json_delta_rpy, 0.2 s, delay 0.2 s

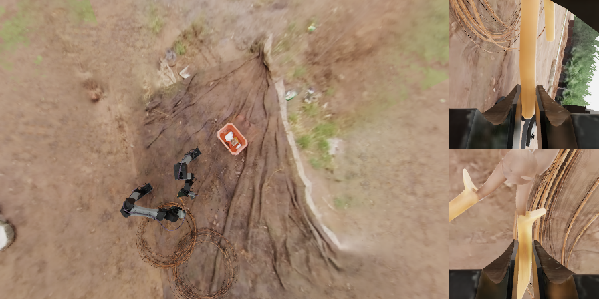R 353 -87 157, 22 24 -95, 69 -73 -3, 11. L 270 -16 155, 40 -88 -26, 8 -25 96, 12. Camera 384 466 1497, -16 12 -98, 61 79 0

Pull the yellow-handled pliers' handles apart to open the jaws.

{"right": {"position": {"x": 1.0, "y": 0.2, "z": 0.3}, "rotation": {"roll": 0.2, "pitch": 0.1, "yaw": 0.0}, "grip": 0.00}, "left": {"position": {"x": 0.6, "y": 0.3, "z": 0.0}, "rotation": {"roll": 0.0, "pitch": 0.1, "yaw": 0.2}, "grip": 0.00}}
